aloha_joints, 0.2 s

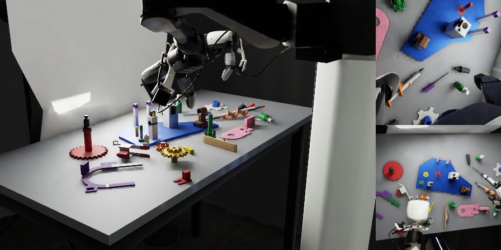R joints -22 -38 45 14 19 -80, 446 -151 200, 22 31 -92, 85 40 34, 98, tips -6 -134 79, -5 -8 88, -23 -74 14, -41 -74 7, -58 -73 -5. L joints 28 -38 21 87 49 -53, 332 145 155, 0 -52 -86, 99 10 -6, 78, tips 7 -124 80, 9 -21 82, 18 -72 14, 35 -73 4, 53 -71 -3. Camera -527 1046 492, 64 -71 -31, -74 -67 0
[0.491, -0.670, 0.370, 1.527, 0.862, -0.926, 0.83, 0.007, -0.124, 0.080, 0.009, -0.021, 0.082, 0.018, -0.072, 0.014, 0.035, -0.073, 0.004, 0.053, -0.071, -0.003, -0.378, -0.664, 0.782, 0.246, 0.327, -1.396, 1.00, -0.006, -0.134, 0.079, -0.005, -0.008, 0.088, -0.023, -0.074, 0.014, -0.041, -0.074, 0.007, -0.058, -0.073, -0.005]

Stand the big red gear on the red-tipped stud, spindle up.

[0.500, -0.628, 0.432, 1.527, 0.818, -0.944, 0.77, 0.008, -0.123, 0.080, 0.009, -0.022, 0.082, 0.018, -0.072, 0.014, 0.035, -0.073, 0.004, 0.053, -0.071, -0.003, -0.362, -0.667, 0.780, 0.270, 0.313, -1.421, 1.00, -0.006, -0.134, 0.079, -0.005, -0.008, 0.088, -0.023, -0.074, 0.014, -0.041, -0.074, 0.007, -0.058, -0.073, -0.005]
